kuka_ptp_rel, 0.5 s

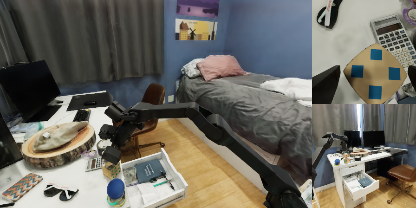R joints 44 143 132 -44 -10 -15, 452 -420 119, 52 -27 -81, -46 -89 0, 69. Camera 474 79 537, -40 -83 -39, -90 44 -2

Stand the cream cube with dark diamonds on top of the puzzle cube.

PTP_REL {A1 0.13, A2 0.94, A3 -1.55, A4 2.28, A5 -0.15, A6 -0.45}
GRIP(58.3)
